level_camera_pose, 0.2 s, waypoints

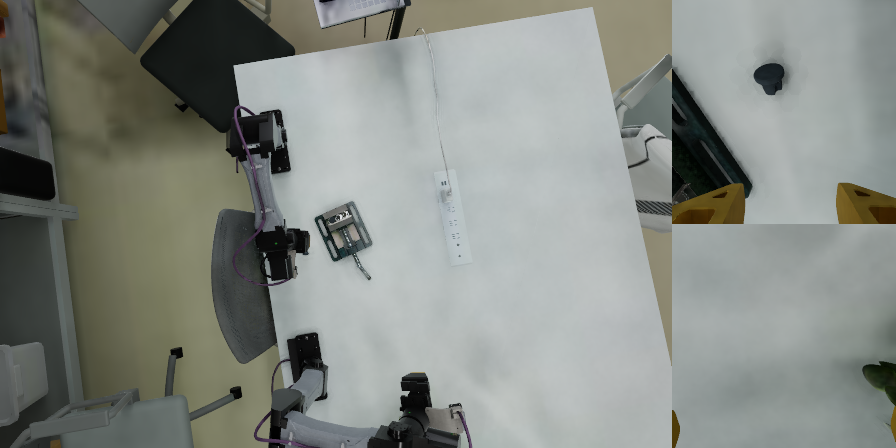R 209 963 -349, 42 90 8, 15 2 -99, 93. L -113 1187 30, 19 98 1, -98 19 4, 37. Camera 1262, 0 100 7, 100 0 0
R552741163542590508515502401093 L472797257519598501402519504037

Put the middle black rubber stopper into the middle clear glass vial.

L460798254507600501412507452037
